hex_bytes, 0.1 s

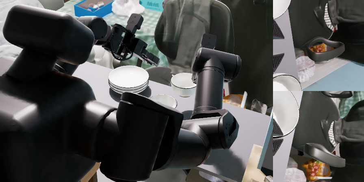R 247 738 1102, 8 71 70, 97 11 -21, 4. L 69 694 1176, 53 71 46, 74 -12 -66, 25. Camera 883, 0 58 81, 100 0 0

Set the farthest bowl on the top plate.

80D74983D800800800FFF80E83B7F47DE8057F2C21
